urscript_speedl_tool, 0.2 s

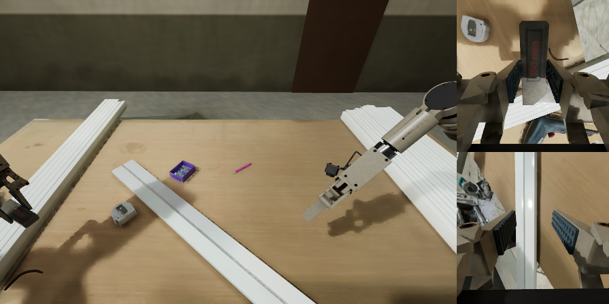R 186 409 288, -59 79 -17, 54 53 65, 44. L -454 394 279, 6 100 -3, -42 -1 -91, 29. Base. Camera 586, 0 63 77, 100 0 0

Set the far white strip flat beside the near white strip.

speedl(in_tool([0.000, 0.000, 0.000, 0.00, 0.00, 0.00]), a=5) # right
rq_move(111) # right
speedl(in_tool([0.025, -0.101, 0.008, 0.00, -0.15, -0.45]), a=5) # left
rq_move(255) # left
set_base([0.000, 0.000, 0.00])
